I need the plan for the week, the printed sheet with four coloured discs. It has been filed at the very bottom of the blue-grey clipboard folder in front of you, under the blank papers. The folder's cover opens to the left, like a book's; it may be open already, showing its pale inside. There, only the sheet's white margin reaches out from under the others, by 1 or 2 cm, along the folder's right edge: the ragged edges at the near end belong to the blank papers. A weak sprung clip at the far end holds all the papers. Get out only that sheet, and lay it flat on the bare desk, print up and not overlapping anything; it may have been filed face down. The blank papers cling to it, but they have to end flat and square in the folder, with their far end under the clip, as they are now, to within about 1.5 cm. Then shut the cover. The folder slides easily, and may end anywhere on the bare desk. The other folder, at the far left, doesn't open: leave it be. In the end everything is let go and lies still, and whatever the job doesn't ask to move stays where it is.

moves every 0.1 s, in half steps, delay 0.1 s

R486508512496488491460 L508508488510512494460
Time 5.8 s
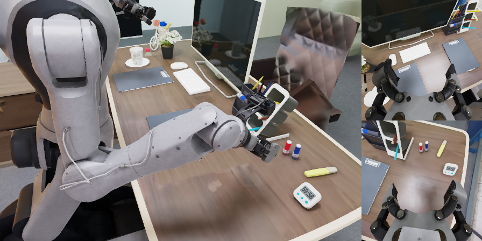C537 R556621386566559547557501418121e444612348 L471581562584554497498498400121e368590521

R472514522492476482460 L516516476520522485460
R461524527490472480460 L519522468520524485460e481506475
R461526527490472480461 L519522468520524485462e481502480
R462526529492472482473 L517528467521526487474
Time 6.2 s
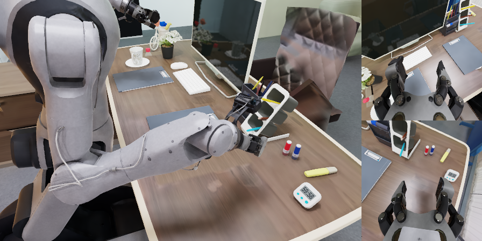C537 R551623391565552555569488429071e438611345 L475583557589546491483514402070e367591518

R461526527492472482487 L517526469520526485488
R461526525491472482500e477472440 L520520470521526483500
R461526527491470482500e486464424 L516528470521526487500
R459532526487468479500 L515536463524530490500e447428533
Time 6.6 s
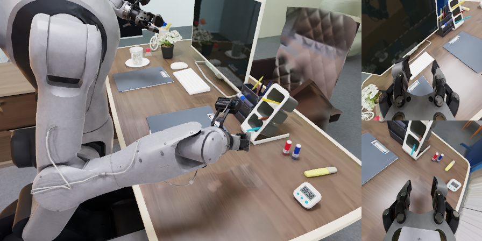C537 R544627397561545565579473445051e433608338 L479585551592536482470532410051e362589517

R459530526488470481500 L515538459525530487500e472452527
R459528526491472482500e505462439 L514534462525530487500
R461526527490470480500e516456433 L514532466521528489500
R458532524488468481500 L520520470520526485500e505478528
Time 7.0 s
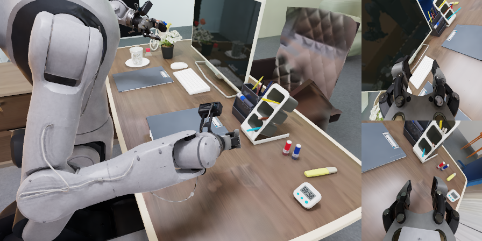C537 R537631402554540574583457464051e432601328 L482591544590532469456551426051e357580522

R461528525490470480500 L520520470521526483500e496452543
R461526527490472480500 L514530466523528488500
R461526527490472480500 L514534466521526489500
R461524527490470480500 L517526469522526486500
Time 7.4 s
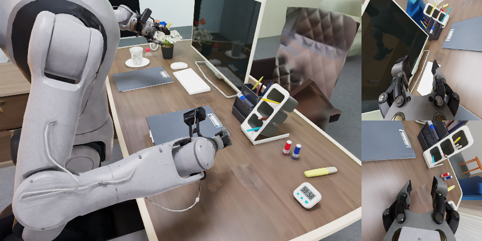C537 R530636407543538582580442485051e436596320 L487595537586527457452567444051e359575528

R463524526490470480500 L517524469522526486500e524468542
R466522527491470478500 L517524469522526486500e528468542
R464522528491470478500 L517528467523528488500
R463522526490472480500 L517524469522526486500
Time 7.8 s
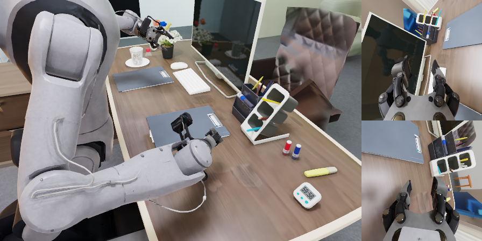C537 R522641412531538587571429505051e441593317 L490599530580525446452581466051e364570535

R466520527492472480500 L518522471522526486500
R466520527492470480500 L518522471522526486500
R466520527491470478500 L521520472524526484500
R468518526491470478500 L520520470524526484500
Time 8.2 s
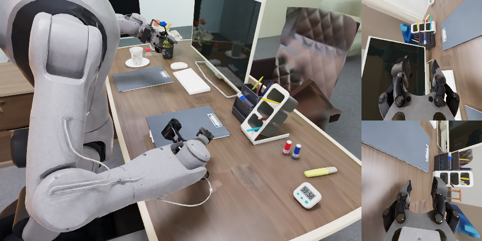C537 R515645417519540590556420524051e446592315 L493604524572527436457590489051e371569541

R466520527492470480500 L520520470522526485500
R468518528492472480500 L520520470522526485500
R467518529491472478500 L522520469522526485500
R467520529493470477500 L522518469524526484500
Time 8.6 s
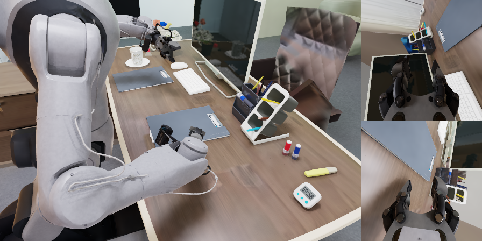C537 R509649422506544590536415539051e451592316 L497608517562531428468594513051e380572542

R468522528495470478500 L523516471524526484500
R477526527496474480500 L515508483511516491500
R482526525498478484500 L507500495
R486522519499482487500
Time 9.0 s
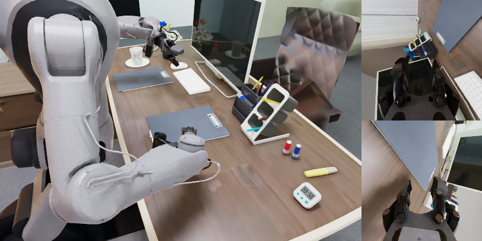C537 R503655427496547588514413547051e456593319 L500611513554535424478594528051e387575542

R491518515500486489500e525500509
R493516514501488491500e526496506
R497514508499490492500
R498512505500492494500
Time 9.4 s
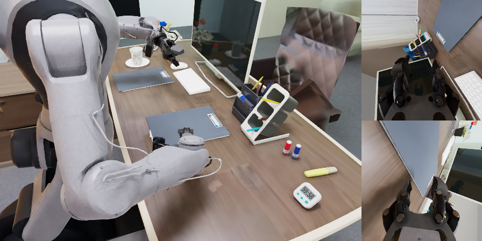C537 R501658430490548587503412548051e460594321 L500611513554535423478594528051e387575542

R496510506500494496500
R496510506500494496500
R497508508500494496500e522492502
R497508508500494496500e526490500
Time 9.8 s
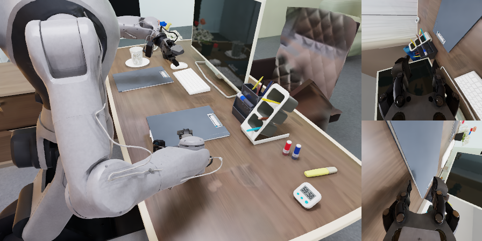C537 R501660431488548587497412548051e462595322 L500611513554535423478594528051e387575542

R499508503
R502504499
hold
hold
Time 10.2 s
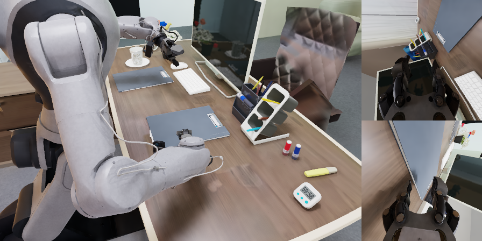C537 R500661432487548587495412548051e464594323 L500611513554535423478594528051e387575542

hold
R495508504 L501500497
R490518506
R488518512
R490512513
R493504514e515494500
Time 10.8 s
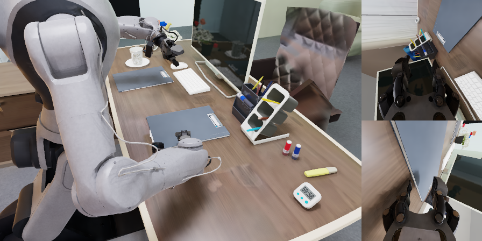C537 R499664433487548587495412548051e464595324 L500611513554535423478594528051e387575542

R495500513e519490499
R494498511
R495496513
R493492516
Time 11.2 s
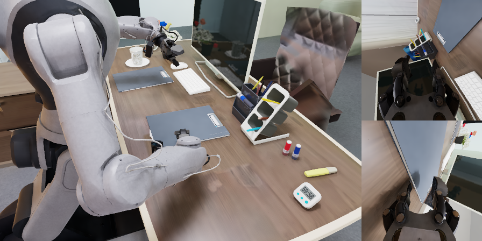C537 R498664436487548587495412548051e466594324 L500611512554535423478594528051e387575542

R494490518
R495470515502502499500e516486491
R496454510e519476483
R495436509
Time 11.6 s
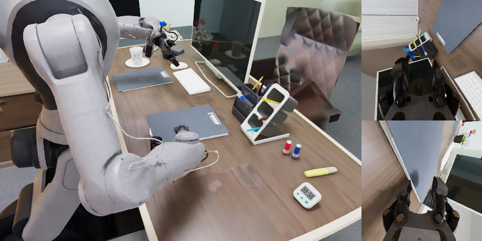C537 R497660438488548587496412548051e468593324 L500611512554535423478594528051e387575542

R496428512504500500500
R498446512
R499450513
R495440519502504499500
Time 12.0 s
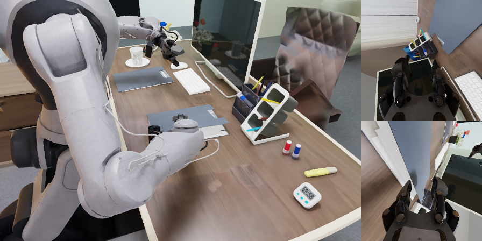C537 R497649440488547588496412547051e469590321 L500611512554535423478594528051e387575542

R495426526506504500500
R491430530506502500500
R490434534506502500500
R488430540506502500500
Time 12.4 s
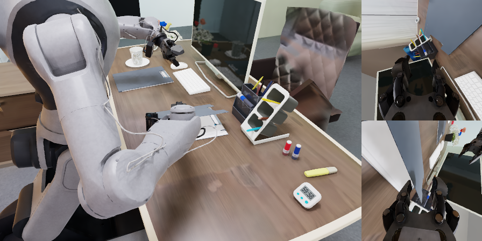C537 R495637445490545589497411545051e470589320 L500611512554535423478594528051e387575542

R487434547506502500500
R485438554506502500500
R484440556506502500500
R481444560509500501500
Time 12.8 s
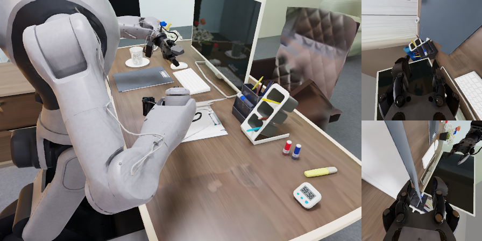C537 R493625454493543590498410543051e471592325 L500611512554535423478594528051e387575542

R478450563509500501500
R478454563507502501500
R476458568506502500500
R475464571506502500500
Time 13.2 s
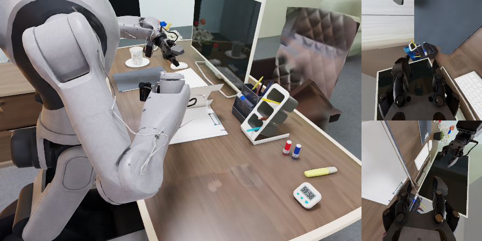C537 R490617466494539592499408539051e472598334 L500611512554535423478594528051e387575542

R475468571507500501500
R476474573
R476480573504500500500
R476480573
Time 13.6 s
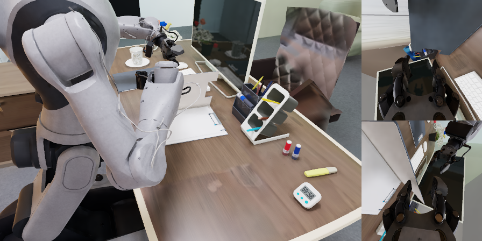C537 R486612480495536593499407536051e473604347 L500611512554535423478594528051e387575542

R475486571e516508569
R479488565e517502562
R481492553
R486494538
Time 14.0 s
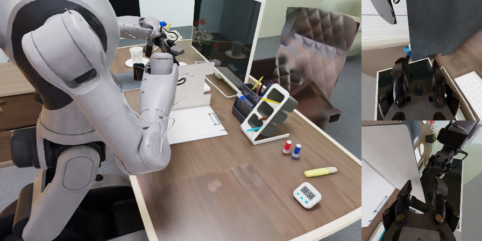C537 R482610493495535593499406535051e475606360 L500611512554535423478594528051e387575542

R490496532
R492500527
R493500525
R493502520e511494517
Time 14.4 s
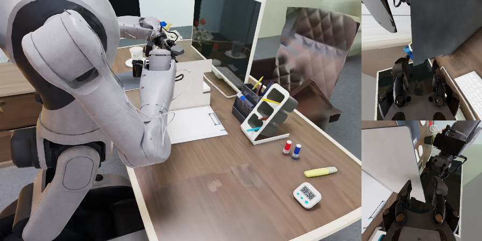C537 R480609499495535593500406535051e476607366 L500611512554535423478594528051e387575542

R493500516e514492514
R495500513
R496500512
R496500510
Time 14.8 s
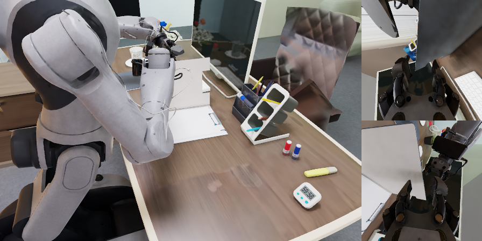C537 R479610502495535593499406535051e477606369 L500611512554535423478594528051e387575542

R496500510
R496500510
R499498507
Re510494502
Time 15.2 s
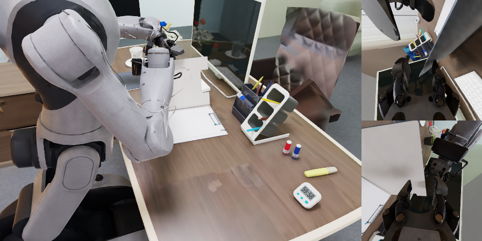C537 R478610504495535593500406535051e477606370 L500611512554535423478594528051e387575542

Re511494500
hold
hold
hold
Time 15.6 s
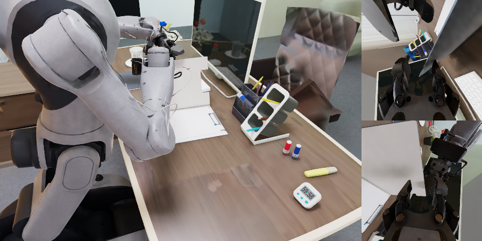C537 R478609504495535593499406535051e478605370 L500611512554535423478594528051e387575542

hold
R506510472497500499465 L498510522503500501500
R514520444496500500465 L497518545503502503500
R519526431494500500477 L496522558503502503500
R515516457496502500494 L500512537
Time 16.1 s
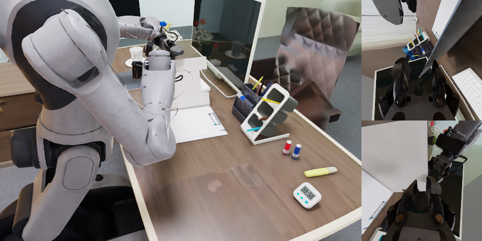C537 R480612497495537593499407537019e479605364 L499614518552537423478593529051e388575543

R515516457496500500500 L496520538503496501500
R516520446494500500500e516478446 L488532550505494502500
R526528433491500499500e521472435 L485542563507490506500e499482509
R515516459493500499500 L490524539503494503500e500482511
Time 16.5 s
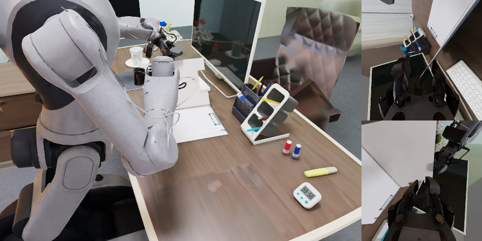C537 R483616487495541591499409541016e480602355 L498619527554539426476592531051e390575543

R517520463490498498500 L491528536503494503500
R521526457488496498500 L491540545503492503500
R532536446484496498500 L485552554504490505500
R520520466490498498500 L491532532502494504500
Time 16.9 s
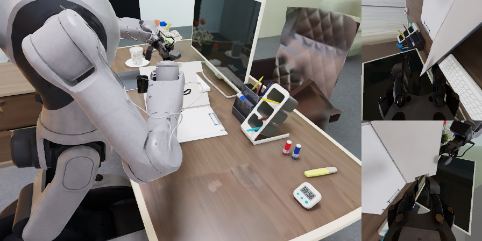C537 R486621478493548588498412548016e483598347 L496626536557543430472590532051e391574544

R524524469488498496500 L494536526502494504500
R526534463481494497500e531466485 L494548533503492503500e513504499
R534546456476494495500e537460485 L489562541504490505500e517506499
R537546452474492495500 L491562536504492505500
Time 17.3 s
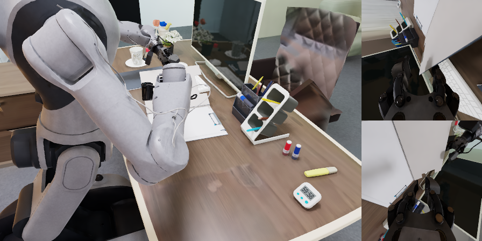C537 R491627471491557582495418557016e487593343 L494635543560546434468589533051e393576543

R535548453474492495500 L493564531504492505500
R538544456476494495500 L495558524504492505500
R534546458476494495500 L497554519503494503500
R535548455476492495500 L498552516503496503500
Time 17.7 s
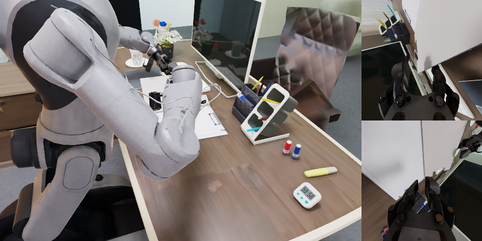C537 R497637462489571570489429570016e492587342 L493648549561550439464587534051e398579541

R534544456477492497500e531462502 L498548512
R536544457477494497500e533462506 L499540513502500504500
R535546455476494495500 L499536518
R534544458478494494500 L499530520
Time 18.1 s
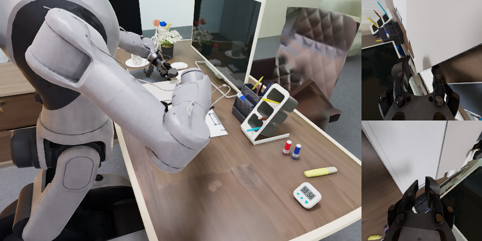C537 R504646453487582556484442580016e497581343 L492657552561552440462585535051e406582539

R530548462479494496500 L495518526
R526554463481494497500 L494506533501498502500e577482492
R519544473487496499500 L498500531e569478493
R512548478491498499500e508490510 L503472512
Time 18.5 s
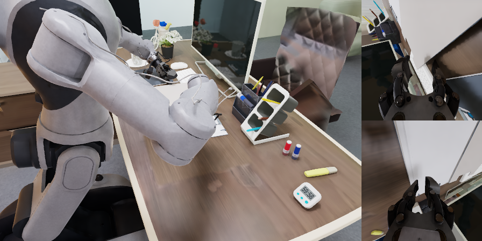C537 R509656444487589544479454586016e500578345 L490661556560553440461585536051e417581537

R511558480495498498500e506496510 L503446497500502500500
R508542482 L490458491503506501500e411484530
R503514492 L492478464506512504500
L496488439508520508500
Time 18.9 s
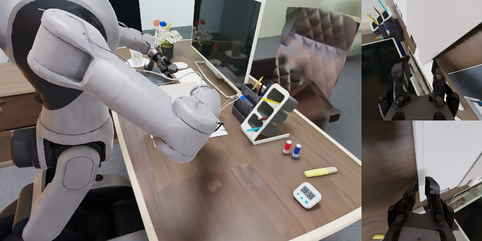C537 R511664441487590541478457588016e501578346 L492653556560554440461584537051e407579541

L499484435507522506500
L504488438507518506500
L505492433509518507500
L505494429509518507500
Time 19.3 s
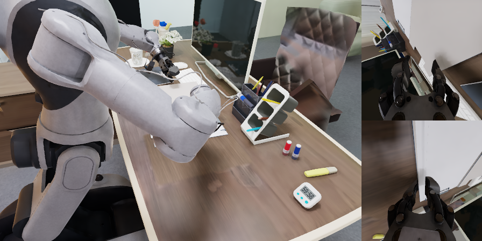C537 R511664441487590541478457588016e501578346 L493651543549560436462580546051e401576544

L508500430509512507500
L512506430510504509500
Re508490503 L513508427512502508500
Re509488505 L506504456506504504500
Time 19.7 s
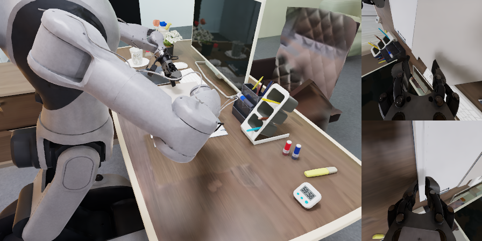C537 R511664441487590541478457588016e501578346 L496651529541567438460574554051e399574544

L506504456506504504500
L514510444510500509500
L518506423509502507500
L511502452505502502500e510492504
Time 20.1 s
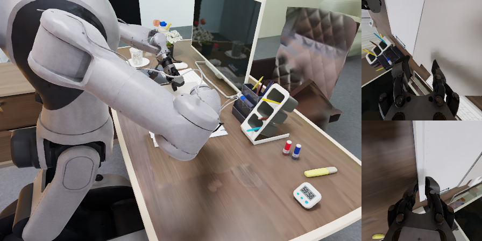C537 R511664441487590541478457588016e502576347 L498653518537573443457568559051e399575544

L511502454506502504500e515490505
L514506449512500508500
L519504425511504506500
L512502452505504502500
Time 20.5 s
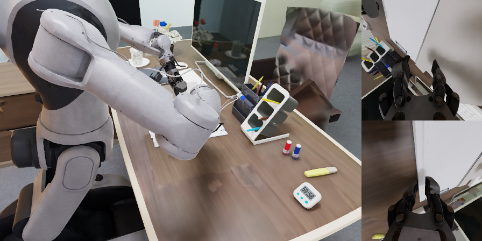C537 R511664441487590541478457588016e502576347 L500655508534578448454562563051e402575544

L510506457503502501500
Re509490505 L511514459506498504500e524502496
Re509488505 L510512446504502505500e529500497
L507508465
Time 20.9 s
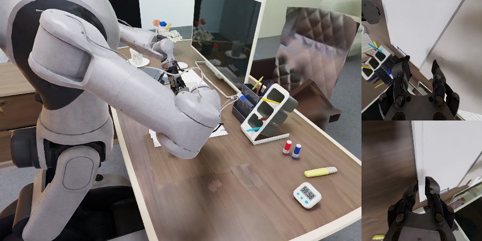C537 R511664441487590541478457588016e503575347 L503657498532581451453559566051e406577543

L506512474
L502516480
L499516483e511496500
L496516486e510492504
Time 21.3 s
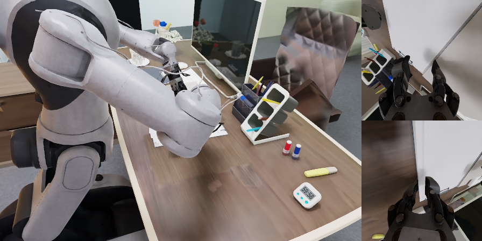C537 R511664441487590541478457588016e503575347 L504659493531581451453558566051e409578541

L499510492
L500508496
L501508493
L501508493
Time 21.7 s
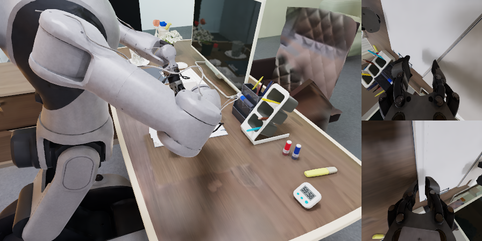C537 R511664441487590541478457588016e503574347 L504661491531582451453558567051e411578541

Re507490506 L500508494
Re507490506 L500508494
L498506496e506492504
L497504499e505490507
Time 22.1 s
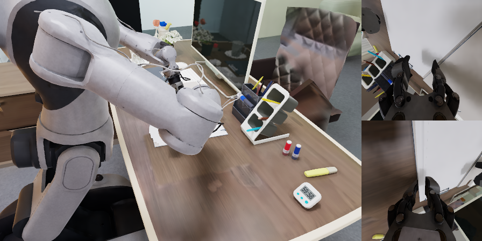C537 R511664441487590541478457588016e504573348 L504662489531581451453558566051e412578541

L498502505
L500500504
hold
hold
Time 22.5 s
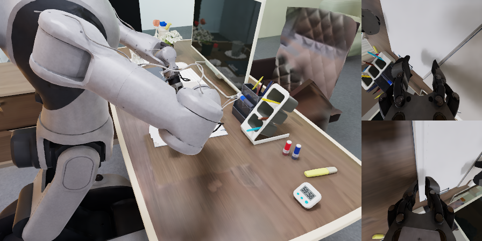C537 R511664441487590541478457588016e504573348 L504663489531582451453558567051e412577541

hold
hold
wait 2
R505508502 L503508503502502499500
R509512505500502500500 L509514505
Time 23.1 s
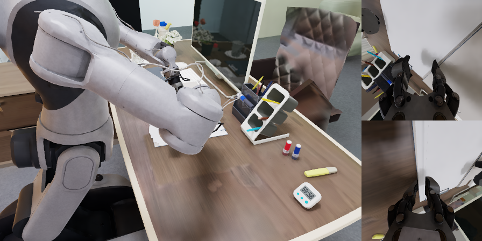C537 R511664441487590541478457588016e504573348 L504663489531582451453558567051e412577541

R507510501 L507512501500504500500
R503510501 L504508500
R503510501 L505510502
R503512501498502501500 L505510502500504500500
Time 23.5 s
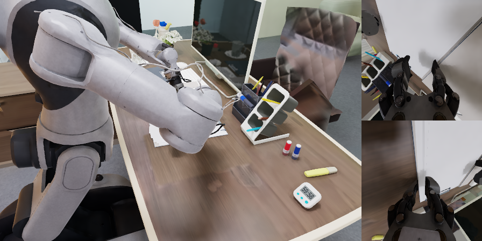C537 R513666442488590541479457588016e504574349 L505665490530582451454558568051e414578541

R499512498 L504510498e515492500
R499510498 L502510499e512492504
R499510498 L498512501
R499512498 L496512502
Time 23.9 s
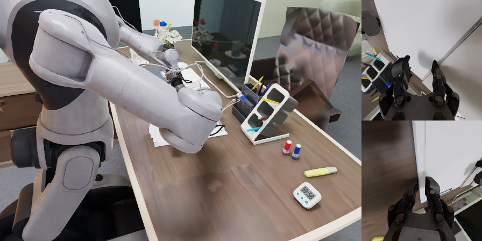C537 R514667442488590541479457588016e504575350 L506666490530581450456558568050e416577541

R497510497 L496512502
R498510494 L496512500
R497510493 L496510500
R497510493 L496510500
R497510493 L496510500
R497510493 L496510500
R497510493 L496510500
R497510493 L496510500
R497510493 L496510500
R497510493 L496510500
R497510493 L496510500
R497510493 L496510500
R497510493 L496510500
R497510493498500501485 L496510500
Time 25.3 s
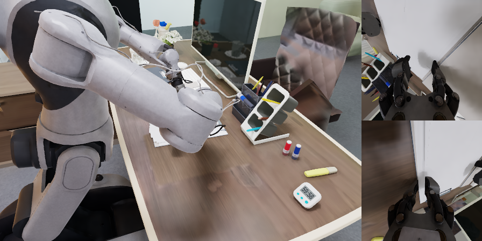C537 R514667443488590541479457588015e504575350 L507666490530581449456559568050e416577541

R497510493498500501485 L496510500
R495506498501500502492 L494510500
R495506498501500502492 L494510500
R494508496498500501492 L494510500
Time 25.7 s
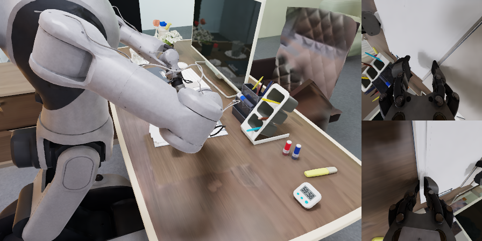C537 R514668442488590541479457588009e504575350 L507666490530581449456559568050e417577541

R494506496 L494510500
R495506498 L494510500
R495506498 L494510500
R494506496 L494510500
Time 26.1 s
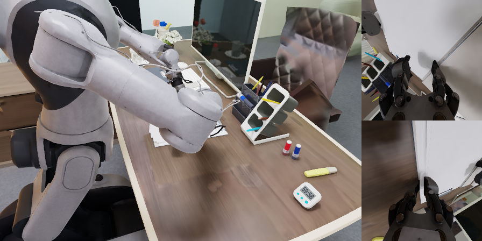C537 R514668442488590541479457588009e504575350 L507666490530581450456559568050e417577541

R494506496 L494510500
R495506498 L494510500
R495506498 L494510500
R494506496 L494510500
R494506496 L494510500
R495506498 L494510500
R495506498 L494510500
R494506496 L494510500
R494506496 L494510500
R497502488 L494510500
R499498481 L494510500
R502500469 L494510500
R509502459 L493512503
R514504444 L493512505
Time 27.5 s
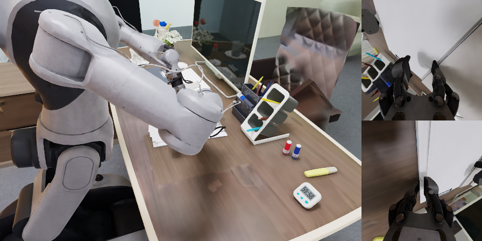C537 R513667440487590542479456588009e503574347 L507666490530581449456559568049e417577540

R518504439 L493512505
R515504442 L492512506
R512502452 L492512506
R511502459 L492512506
